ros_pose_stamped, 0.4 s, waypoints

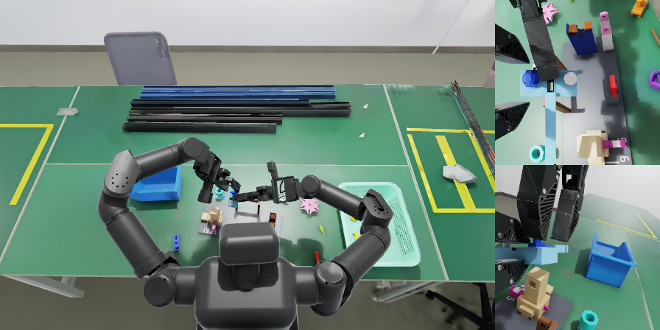R 405 48 227, 3 90 -43, 30 -42 -86, 20. L 435 68 259, 7 -35 -93, 27 91 -32, 49. Camera -161 -12 1384, 54 1 -84, 1 -100 -1
right_pose: {position: {x: 0.4052, y: 0.0479, z: 0.2266}, orientation: {x: -0.837, y: -0.122, z: -0.092, w: 0.525}}
right_gripper: {position: 0.0201}
left_pose: {position: {x: 0.4346, y: 0.0683, z: 0.2595}, orientation: {x: 0.130, y: 0.974, z: -0.174, w: 0.059}}
left_gripper: {position: 0.0493}

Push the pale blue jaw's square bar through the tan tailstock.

right_pose: {position: {x: 0.4052, y: 0.0480, z: 0.2266}, orientation: {x: -0.837, y: -0.123, z: -0.091, w: 0.525}}
right_gripper: {position: 0.0000}
left_pose: {position: {x: 0.4343, y: 0.0600, z: 0.2375}, orientation: {x: 0.130, y: 0.974, z: -0.174, w: 0.057}}
left_gripper: {position: 0.0505}
